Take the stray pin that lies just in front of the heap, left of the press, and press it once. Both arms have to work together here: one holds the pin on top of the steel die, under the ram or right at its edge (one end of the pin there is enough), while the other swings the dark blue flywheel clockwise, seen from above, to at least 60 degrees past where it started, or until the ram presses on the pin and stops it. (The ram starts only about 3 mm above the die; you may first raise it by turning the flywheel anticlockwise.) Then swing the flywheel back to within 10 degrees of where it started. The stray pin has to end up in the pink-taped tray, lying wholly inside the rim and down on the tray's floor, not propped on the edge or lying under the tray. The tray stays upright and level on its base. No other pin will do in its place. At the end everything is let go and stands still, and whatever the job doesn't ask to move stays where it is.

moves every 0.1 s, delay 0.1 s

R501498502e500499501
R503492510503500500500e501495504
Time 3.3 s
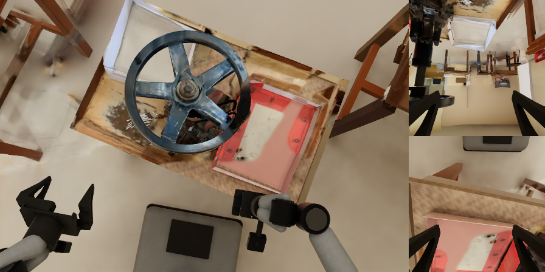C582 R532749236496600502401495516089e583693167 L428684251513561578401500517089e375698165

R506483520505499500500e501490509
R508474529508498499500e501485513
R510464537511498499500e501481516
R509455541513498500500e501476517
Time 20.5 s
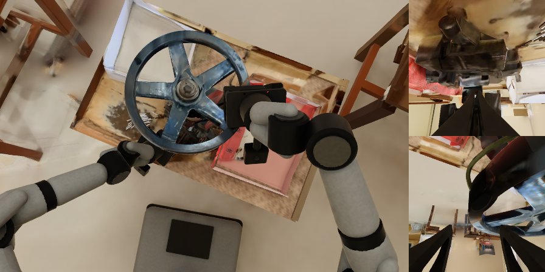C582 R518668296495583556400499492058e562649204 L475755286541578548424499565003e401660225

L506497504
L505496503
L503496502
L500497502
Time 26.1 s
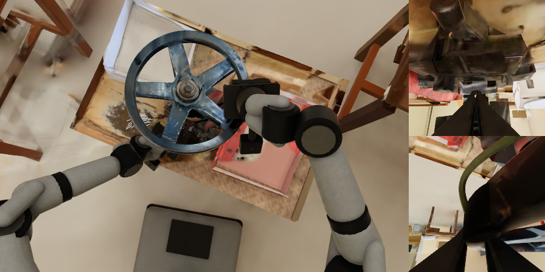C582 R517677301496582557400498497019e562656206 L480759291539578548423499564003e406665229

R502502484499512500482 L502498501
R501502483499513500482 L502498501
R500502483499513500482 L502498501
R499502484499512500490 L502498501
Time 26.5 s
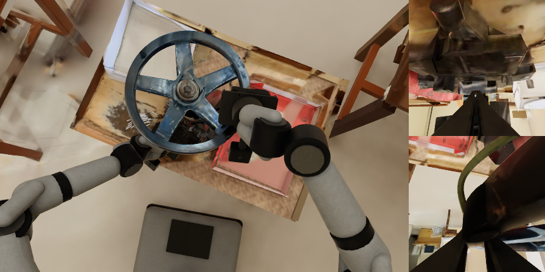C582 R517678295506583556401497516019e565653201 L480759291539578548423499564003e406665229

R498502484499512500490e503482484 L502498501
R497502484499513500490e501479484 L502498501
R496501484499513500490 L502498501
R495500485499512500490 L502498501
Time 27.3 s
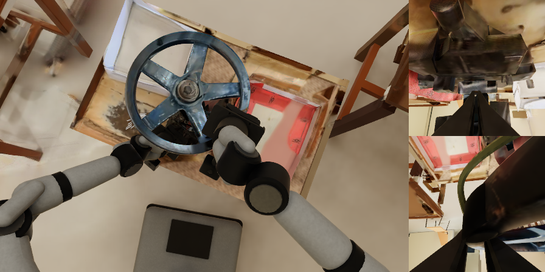C582 R515679285526583550414496551019e565644194 L480759291539578548423499564003e406665229

R490500486499512500490 L502498501
R490502486499513500490 L502498501
R489502486499513501490e483479498 L502498501
R489501488499512501490e480475496 L502498501
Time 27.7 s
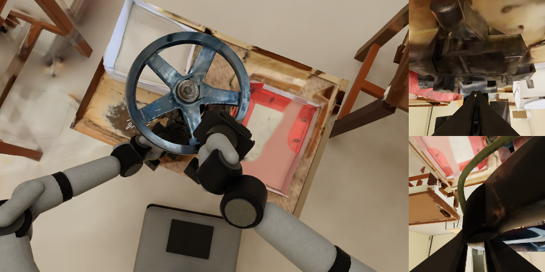C582 R512679280534583544425495566019e562639193 L480759291539578548423499564003e406665229

R491500491499507500490 L502498501
R491500493499507500490 L502498501
R490501492499509500490 L502498501
R490501492499508500490e481482499 L502498501
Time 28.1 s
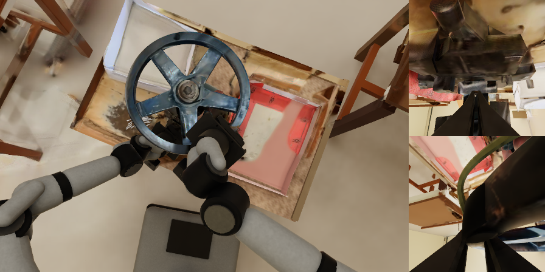C582 R510680277539583539434496575019e556632192 L480759291539578548423499564003e406665229

R490501493499507501490e479479496 L502498501
R489500493499507501490 L502498501
R490500494499507501490 L502499501
R491501495499506500490e482487499 L502498501
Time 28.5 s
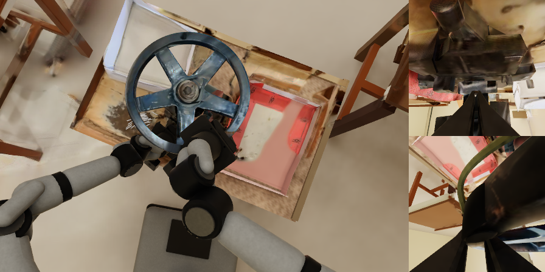C582 R508680275542584535442495581019e550627192 L480759291539578548423499564003e406665229

R490501496500505500490e480484497 L502498501
R490500496500504500490 L502498501
R491499497500504500490 L501499501
R491500497500504500490e482489498 L502498501
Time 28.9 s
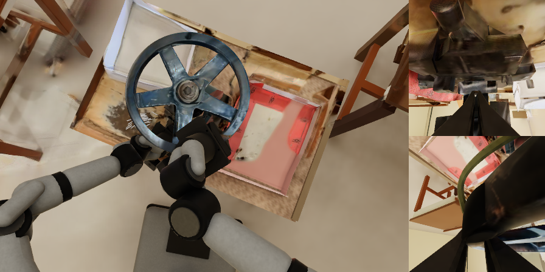C582 R506680274544584531448496586019e545624191 L480759291539578548423499564003e406665229

R491501497500504500490e479486496 L502498501
R491500497500503500490 L502498501
R492499498500503500490 L502498501
R491500498500503500490 L502499501
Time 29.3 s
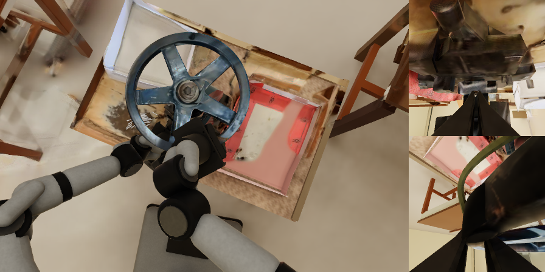C582 R505680273546584528454496588019e539620191 L480759291539578548423499564003e406665229

R491501498500504500490e479490497 L501499501
R490501498499504500490e476488495 L502498501
R490500498500504500490 L502498501
R491500498500503500490 L502498501
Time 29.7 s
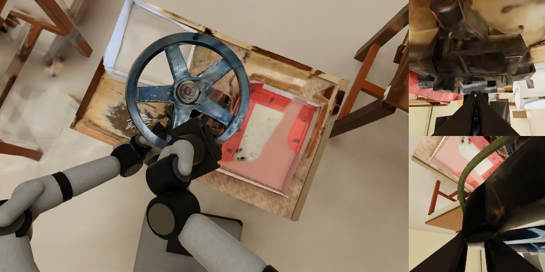C582 R503680271548584525460496591019e535618190 L480759291539578548423499564003e406665229

R493501499 L502499501
R495501499e491496498 L502499501
R496501500e492496498 L502498501
R494500500 L502498501
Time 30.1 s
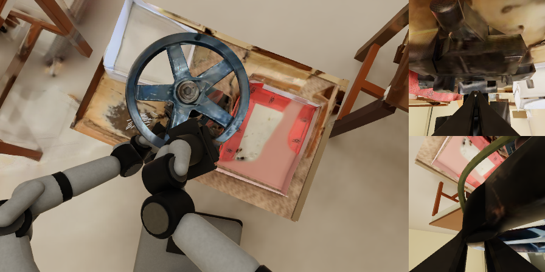C582 R502681271548584524462496592019e533617190 L480759291539578548423499564003e406665229

R495501500 L502498501
R495500500 L502498501
R495500500 L502498501
R496500500 L502499501
R495501500
R495501500 L501499501
R495500500 L502499501
R495500500 L501499501
R496501500 L502499501
R496501500 L502499501
R495500500 L501499501
R500500503500494500490 L501498501
R505499506500488500490 L501498501
R509499508501485500490 L502499501
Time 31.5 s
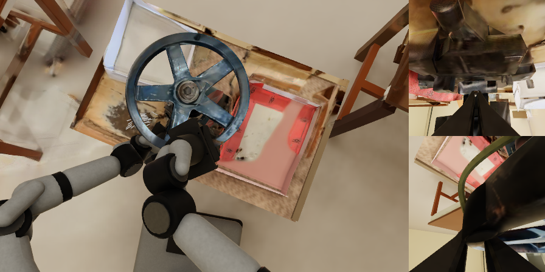C582 R504680272547585526456496590019e534617188 L480759291539578548423499564003e406665229

R510499508501485500490e511499488
R510499509501485499490e510499489 L502499501
R509498510501485499490 L501499501
R509499510500486499490 L501499501
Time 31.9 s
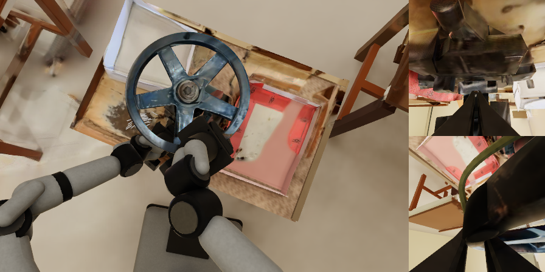C582 R508680275541584535440496580019e539617184 L480759291539578548423499564003e406665229

R510499510500486499490 L501499501
R509499510500486499490
R509499510501485499490
R508499511501485499490
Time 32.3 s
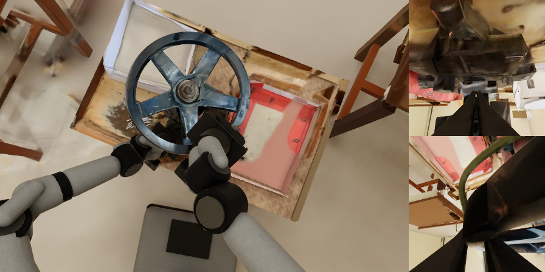C582 R512679279534584543426496567019e543619183 L481759291539578548423499564003e406665229

R508499511500485499490
R507500511499486499490
R507500511500486499490
R506499511500486499490
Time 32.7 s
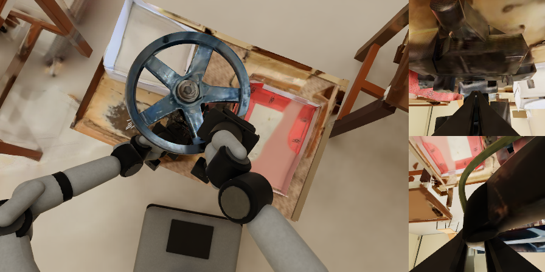C582 R515679284526583549414496551019e547621183 L481759291539578548423499564003e406665229

R506499511500485499490
R506500512500485499490
R505500512500486499490
R505500511499486499490
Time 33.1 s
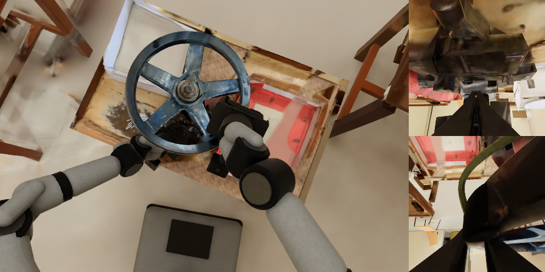C582 R517678290516583554406496534019e549623186 L481759291539578548423499564003e406665229

R504501512499486499490
R504500512499486499490
R504500512500486499490
R503501512500486499490
